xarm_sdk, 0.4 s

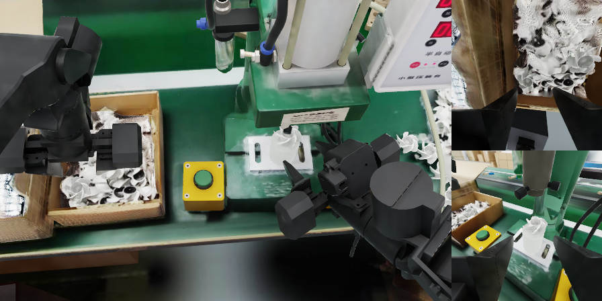R 313 -8 138, 75 53 -40, 58 -82 1, 54. L 293 325 103, -4 15 -99, 17 -97 -15, 48. Camera 52 99 676, 45 1 -90, 4 -100 1
right.set_servo_cartesian([313.4, -7.6, 137.6, 178.2, -66.6, 36.9])
right.set_gripper_position(531)
left.set_servo_cartesian([293.0, 324.6, 102.7, -171.2, 1.1, 9.8])
left.set_gripper_position(479)

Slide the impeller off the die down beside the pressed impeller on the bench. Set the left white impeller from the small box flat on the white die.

right.set_servo_cartesian([313.4, -7.7, 137.3, 178.2, -66.6, 36.9])
right.set_gripper_position(533)
left.set_servo_cartesian([293.2, 333.3, 101.5, -170.0, 2.9, 11.9])
left.set_gripper_position(456)
